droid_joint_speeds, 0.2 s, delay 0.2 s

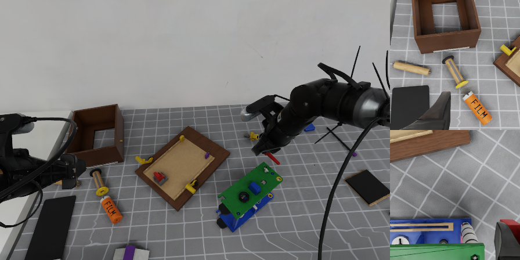R joints 24 100 -70 3 47 -12, 351 -133 134, 22 14 -97, 56 -83 1, 11. L joints -1 48 -44 1 53 -6, 223 305 259, 63 -1 -78, 3 -100 3, 86. Camera 11 38 597, 66 2 -75, 0 -100 -3

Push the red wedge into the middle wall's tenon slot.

[0.36, 0.10, -0.20, -0.07, 0.10, 0.36, 1.00, 0.00, 0.00, 0.00, 0.00, 0.00, 0.00, 0.14]
